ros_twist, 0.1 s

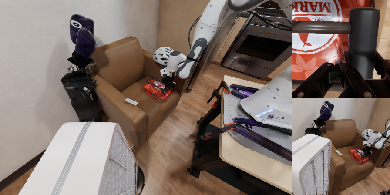R 529 -153 -117, 0 -6 -100, -98 18 -1, 41. Camera 390 549 534, 31 -57 -76, -88 -47 0

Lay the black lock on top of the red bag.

twist: {linear: {x: -0.005, y: -0.022, z: -0.037}, angular: {x: 0.00, y: 0.00, z: 0.00}}
gripper: {position: 0.001}
